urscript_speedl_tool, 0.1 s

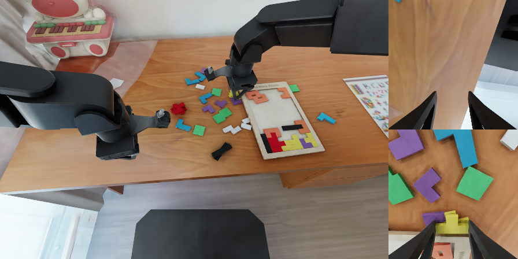R 132 430 391, 0 100 -1, -18 1 98, 43. L -150 371 164, 1 100 0, 24 0 -97, 41. Base. Camera 449, 0 87 50, 100 0 0

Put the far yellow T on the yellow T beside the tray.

speedl(in_tool([0.000, 0.000, 0.000, 0.00, 0.00, 0.00]), a=5) # right
rq_move(102) # right
speedl(in_tool([0.000, 0.000, 0.000, 0.00, 0.00, 0.00]), a=5) # left
rq_move(144) # left
set_base([0.000, 0.000, 0.00])
